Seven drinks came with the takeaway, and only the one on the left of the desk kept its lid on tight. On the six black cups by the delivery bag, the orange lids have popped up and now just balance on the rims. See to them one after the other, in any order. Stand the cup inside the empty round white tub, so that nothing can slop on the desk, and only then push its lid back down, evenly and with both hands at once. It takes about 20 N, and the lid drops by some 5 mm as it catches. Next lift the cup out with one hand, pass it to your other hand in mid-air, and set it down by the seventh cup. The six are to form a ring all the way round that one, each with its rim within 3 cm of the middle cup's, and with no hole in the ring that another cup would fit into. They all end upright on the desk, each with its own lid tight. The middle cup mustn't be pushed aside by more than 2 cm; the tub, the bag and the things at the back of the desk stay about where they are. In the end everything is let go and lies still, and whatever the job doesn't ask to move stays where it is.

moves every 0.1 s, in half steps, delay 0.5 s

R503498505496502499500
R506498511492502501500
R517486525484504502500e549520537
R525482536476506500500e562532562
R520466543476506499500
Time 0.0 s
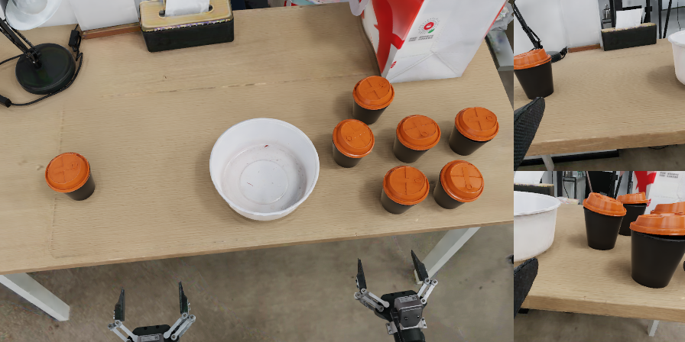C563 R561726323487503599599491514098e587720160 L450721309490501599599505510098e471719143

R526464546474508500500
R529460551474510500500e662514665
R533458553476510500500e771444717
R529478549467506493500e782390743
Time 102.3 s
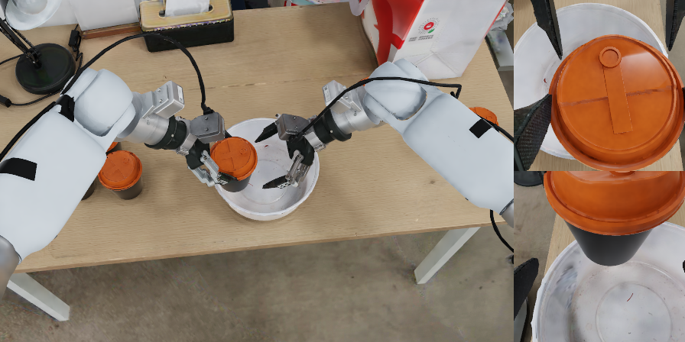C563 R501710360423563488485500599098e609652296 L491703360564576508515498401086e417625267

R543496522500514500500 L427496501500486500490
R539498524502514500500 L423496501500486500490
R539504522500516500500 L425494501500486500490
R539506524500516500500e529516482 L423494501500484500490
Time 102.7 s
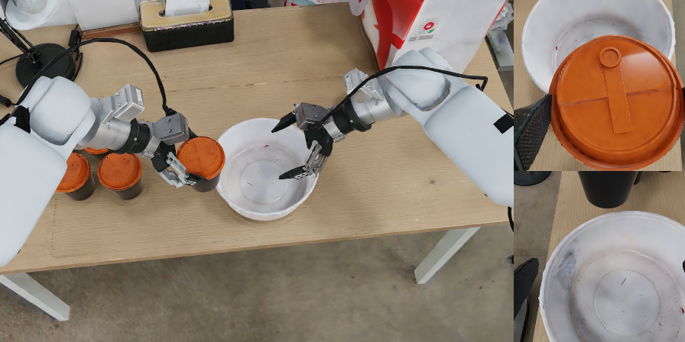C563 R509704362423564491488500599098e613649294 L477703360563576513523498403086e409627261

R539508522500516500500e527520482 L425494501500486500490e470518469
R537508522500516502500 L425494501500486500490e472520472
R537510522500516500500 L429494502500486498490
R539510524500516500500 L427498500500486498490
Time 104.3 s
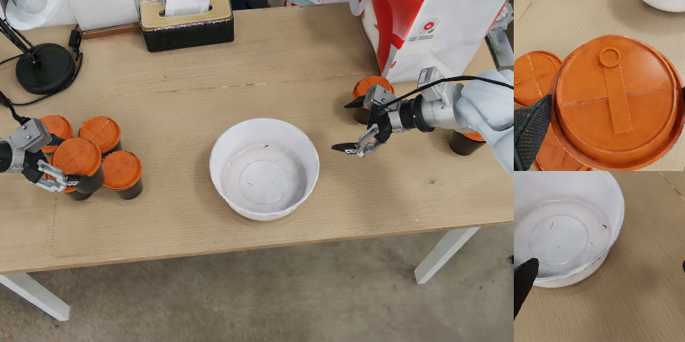C563 R541710381428564526533499594098e632654281 L417702361553576536558498419086e392635242

R537510522500516500500 L427506500498484500490
R539510524500516500500 L427510503500484500490
R539510524500516500500 L436524509500484500490
R539510524500518500500 L442538512500484500490
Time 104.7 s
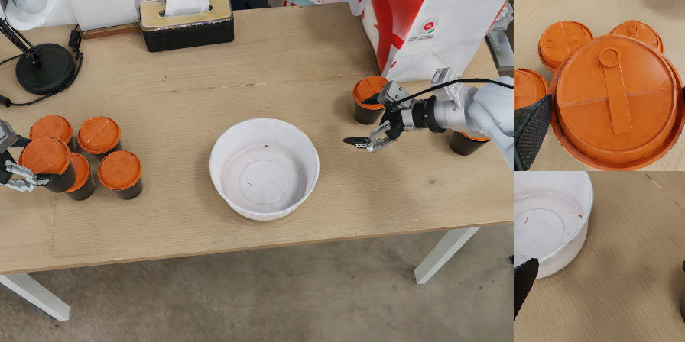C563 R549711386431564535544499590098e634655279 L403701361550576542566498425086e391636241

R539510524500518500500 L457552518500484500490
R539510522500516500500 L467558521498484498490
R539510522500516502500 L479564521498486498490e505542521
R541508524500516500500 L480566523500486500490e505544519
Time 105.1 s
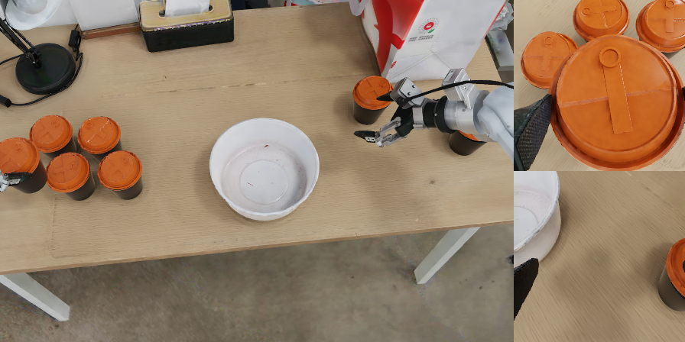C563 R557714392437564543556499583098e636657277 L386703362544576548575498434086e391639241

R524506514500510500500e502488498 L492540513500492498490
R518504513500508500500e502486498 L493534509498494500490
R526504516500510498500 L491532517500494500490
R526502516500510500500 L492538513500494500490
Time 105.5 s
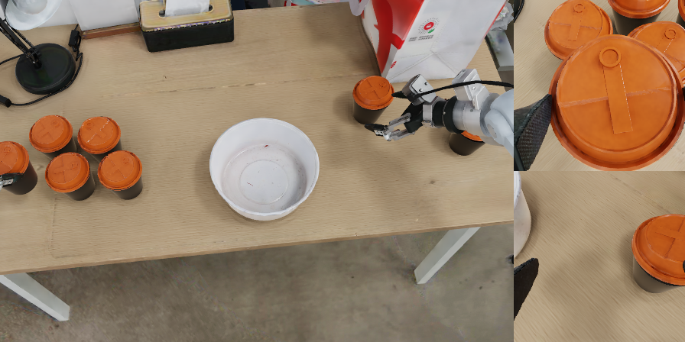C563 R564715396441564550565499576098e638657275 L379713366539576552581498441086e392643244

R515502508500506500500 L495524507
R517504509500508500500 L497520504
R519504511500508500500 L499518506500498498490
R517506511500506500500e500488500 L499520504
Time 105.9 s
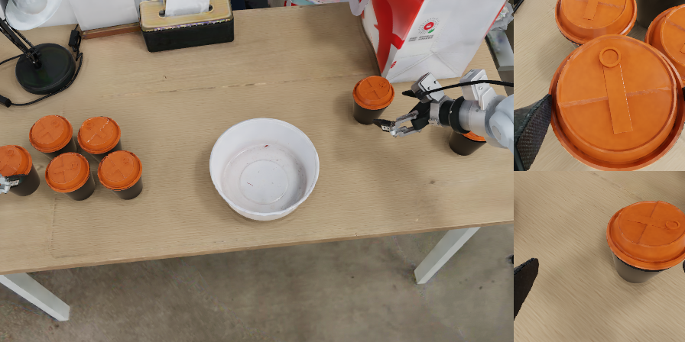C563 R569717399445564554571500571098e638657275 L376722369536576554585498447086e392649247

R515504510500506500500e500486502 L499516504500498500490
R511500508 L499510504
R505496507502502498500 L502508502
R505498505502504498500 L502510502
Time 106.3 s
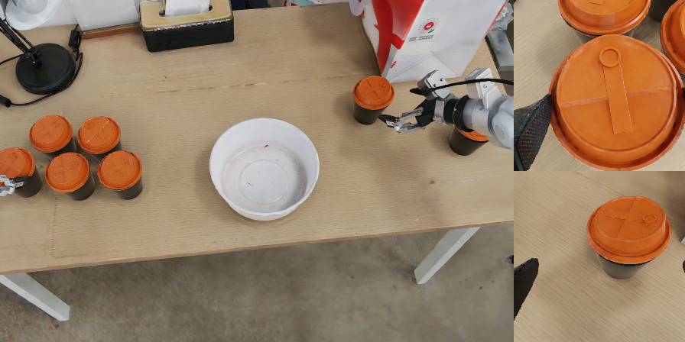C563 R573718402449564558575500566098e638657274 L374728370534576555586498449086e393652249

R503500505 L502514502
R504502503 L500512502
R504500503e498488502 L500504502
Re498488502
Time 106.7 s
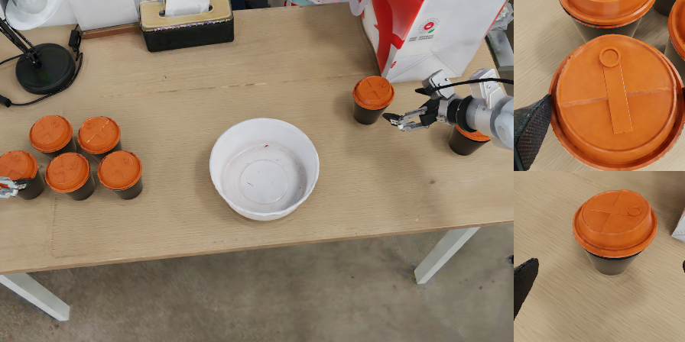C563 R576719403451564559577500564098e638655274 L374731371534576555586498450086e394654250

hold
R498496502
hold
hold
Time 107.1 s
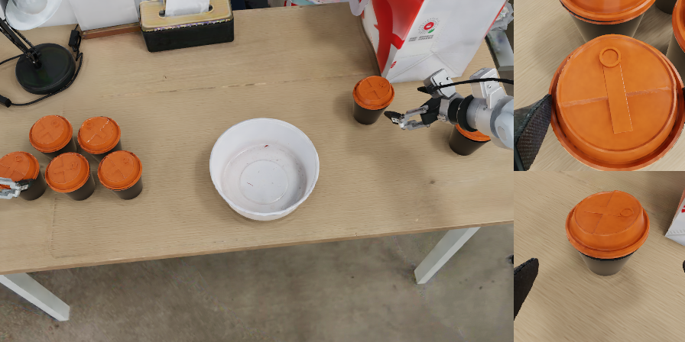C563 R577719404452564560578499563098e639655274 L374732371534576556586498450086e394655250

R495510505500500500495 L500502498498498500514
R492522511500502500495 L500502498500498500513
R488546514498502500494 L502502498500500500510
R483562518498500500494 L498496500
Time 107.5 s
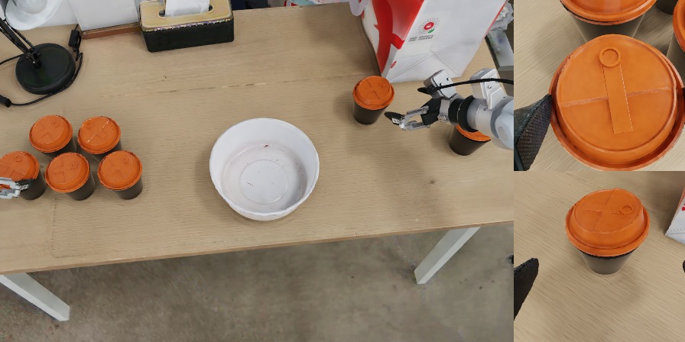C563 R577719404452564560578499563098e638654275 L374732371534576556586498450086e394655251

R483570522498500500494 L496494499
R485572520498500500495 L498494498
R480566523 L497488493
R478562525 L495482491
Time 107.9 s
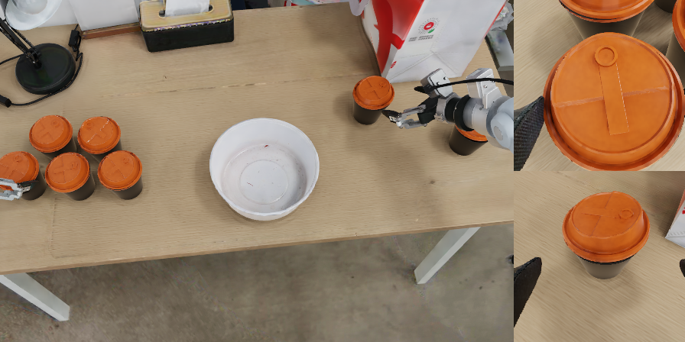C563 R576721406452563561578499562094e637655276 L374733371534576555587498450095e394655250

R476550527 L492478489
R478542527 L492476487
R483532522 L492476487
R488524514 L494474489
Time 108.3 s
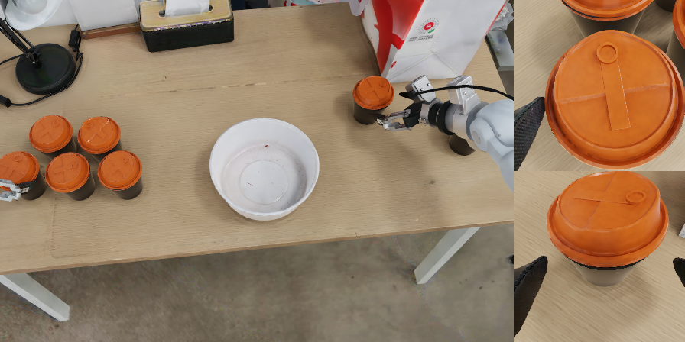C563 R572732411452563561578499562087e631660282 L374733370534576555587498450097e394654250

R497516506498500500495 L492472489
R500508498498500500495 L492468489
R503506496500502500494 L492462487
R505504495500500500494 L492456485
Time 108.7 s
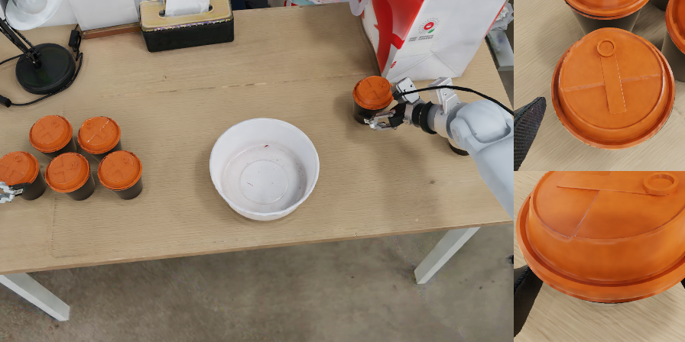C563 R567741417452563561578499562086e623664288 L372729368534576555587498450097e392652247

R505504495498500500494 L490450484
R507504497500500500494 L490448484
R504496499500500500494 L490448486
R507490497500500500494 L490448486
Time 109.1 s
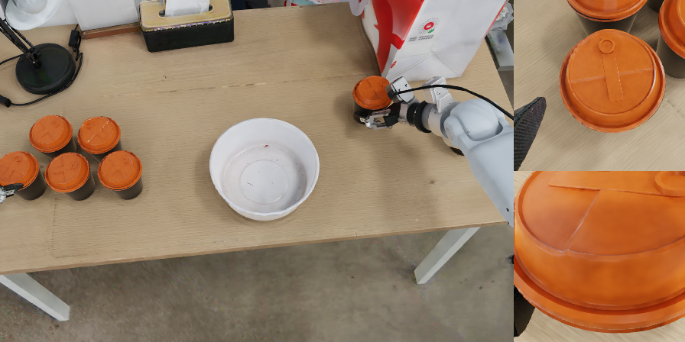C563 R566743418452564561578499562082e620666290 L371724365534576555587498450097e391650244

R504472499500500500494 L492454487
R504458501500502500494 L494460489
R502456502500500500494 L495472493
R500466500500500500494 L497482495
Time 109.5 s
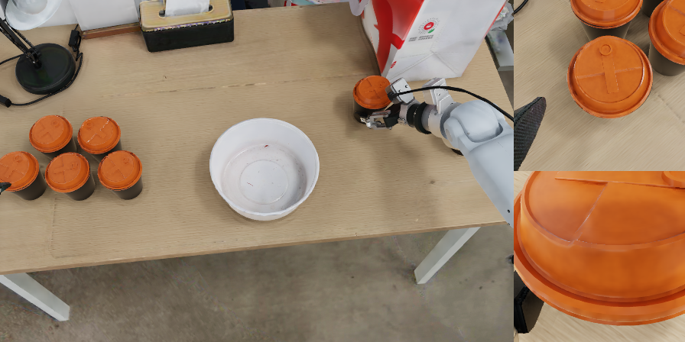C563 R566743417452564561578499562075e620665289 L369715362534576555587498450097e389646240

R502476500502500500495 L498488498
R502480500502500502507 L498490498
R504482501 L498490498
R502486500 L498492498
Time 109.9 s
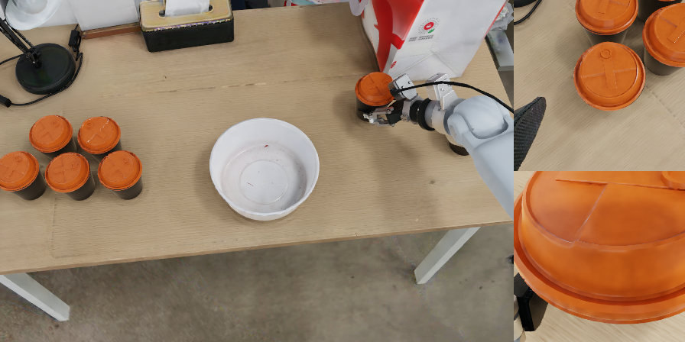C563 R566737417452564560578500562070e622663289 L368707359534576555587498450097e388643237

R500486500 L498492498
R502484500 L498492498
R502484502 L500492498
R502490500 L500496498
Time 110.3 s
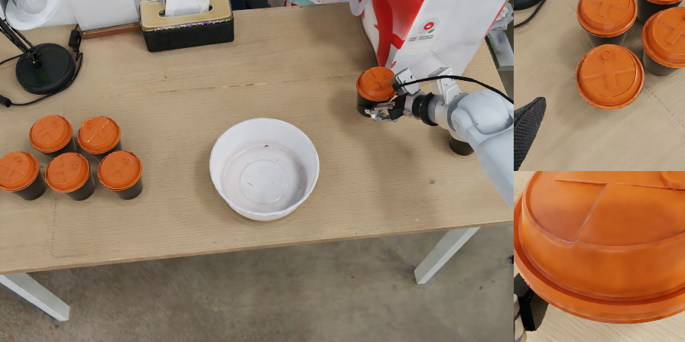C563 R566734417452564561578499562070e623661288 L367706359534576555587498450097e388642236

R502496500
hold
hold
hold
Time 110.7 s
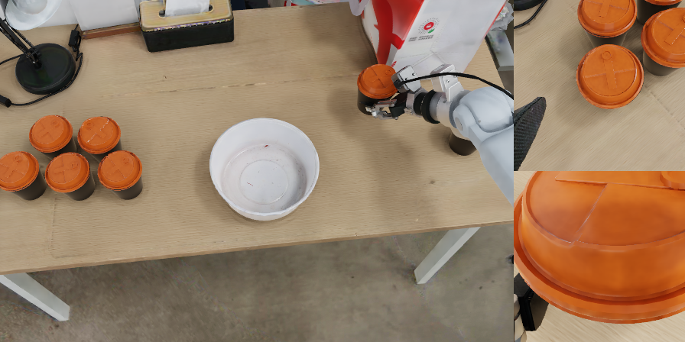C563 R566732417452564561578499562070e623661288 L367705358534576555587498450097e388642236

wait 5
R493496495500498500490 L512500502500502500460
R485490490500496500490 L522500501500504500460
R467480479500492498490 L544502502500508500460
R454474471500488498490 L560502503500510500460
R446470468500486500490 L570502502500510500460
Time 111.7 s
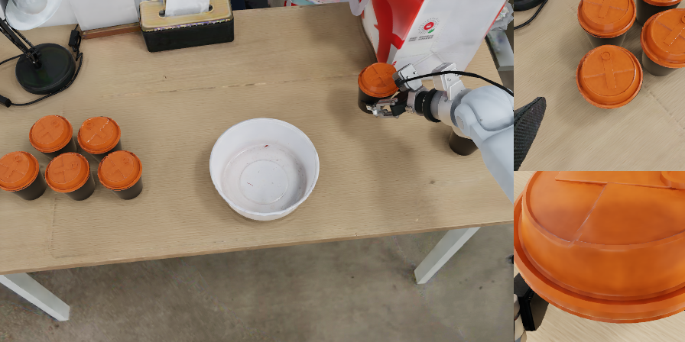C563 R567731417452563561578500562070e624660288 L367704358534576555587498450097e387641235

R446472466500486500490 L568502502500510500460
R448472466500486500490 L568500502502512498472
R447470464500486500490 L568500502502512498487
R448472466500486498490 L570500502500510500500
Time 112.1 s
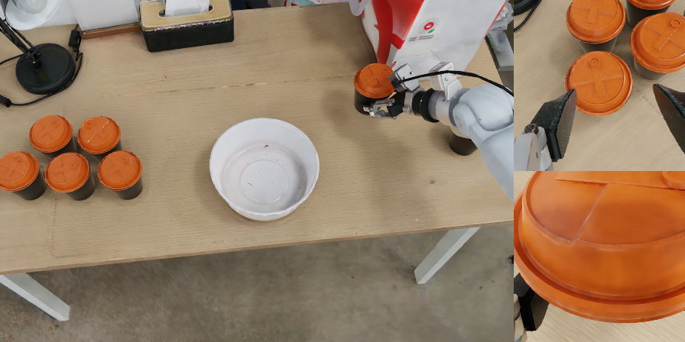C563 R562728414450564559576499565070e625659287 L373705359535576554585498447050e387641234

R446472466500486498490 L570500504500510500500
R445476464500486500490 L572498504502512498500
R441480461500484500490 L570500504500512498500
R441484461500484498490 L570500502500512500500
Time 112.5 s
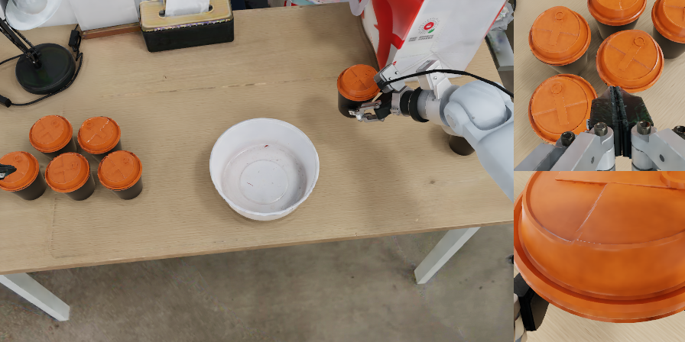C563 R552722408444563554569500572070e626656286 L387706359539576551581498441000e386641232

R439486463500486498490 L572500504500512500500
R435490460500486500490 L574500503500512500500
R437494460500486500490 L572500504500510500500e503506508
R437498460500484500490e484482510 L572500502500510498500
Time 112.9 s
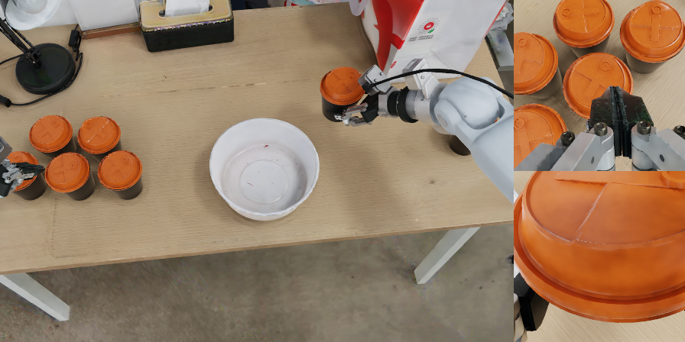C563 R542716401440563548562500578070e626653286 L400707359543576548577498436000e386640231

R437500460500484500490e482482512 L572504502500512498500
R439508461500486498490 L573506500500512500500
R439512461500486498490 L572504502500512500500
R439522461500484498490 L573502500500512498500
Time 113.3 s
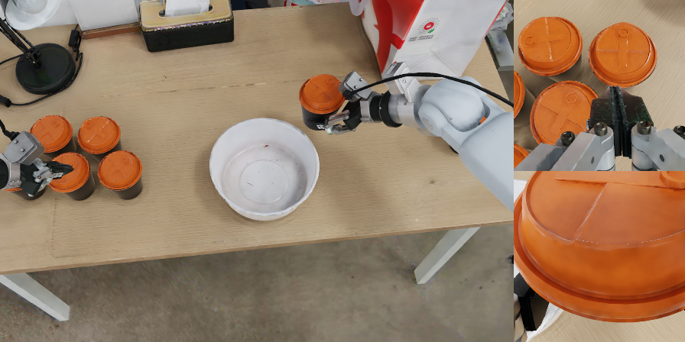C563 R530713394436564542554500584070e625651287 L414707360546577545572498430000e387640233

R443532461500484500490 L572504502500510500500
R447546462498484500490 L573504500500510500500
R451554463498484498490 L575502501500512498500
R456558467498484498490 L573504500498512500500
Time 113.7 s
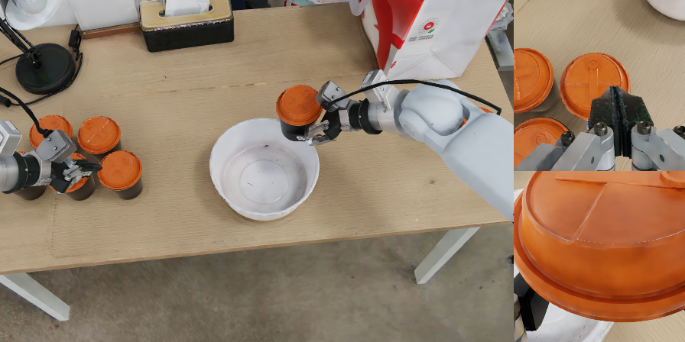C563 R519713387432563536546499589070e622649289 L428707360549576542566498425000e388640236

R462560470498486500490 L573504500498512500500
R465566475498488500490 L575502501500512500500
R466568473498486498490 L570502502500512500500
R467564475498486498490 L573502500500512498500e522486529
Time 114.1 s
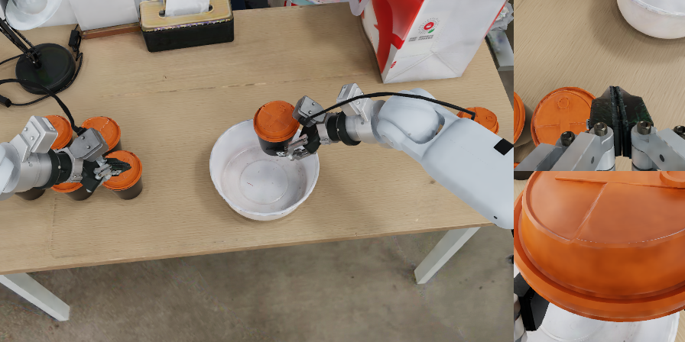C563 R508718380428563529536499593070e618651292 L442707360552576539561499421000e390639240

R471560478498490498490 L573504500500510498500e524484532
R484554486 L568508504500510502500
R493548491 L568504508500510500500
R499536496e496528501 L559508511500506500500
